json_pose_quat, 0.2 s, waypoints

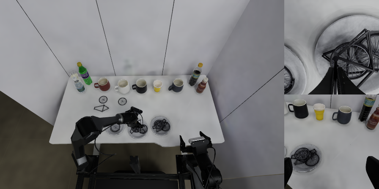R 102 -285 273, 88 12 -47, 17 -98 8, 100. L 232 33 60, 11 2 -99, -38 -92 -6, 4. Camera -122 -43 1077, 51 1 -86, 1 -100 -1
{"right": {"position": [0.102, -0.285, 0.273], "rotation": [0.013, -0.852, -0.095, -0.515], "gripper": 0.100}, "left": {"position": [0.232, 0.033, 0.060], "rotation": [0.022, -0.979, 0.196, -0.050], "gripper": 0.004}}

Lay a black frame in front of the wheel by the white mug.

{"left": {"position": [0.231, 0.030, 0.068], "rotation": [0.017, -0.979, 0.196, -0.049], "gripper": 0.000}}
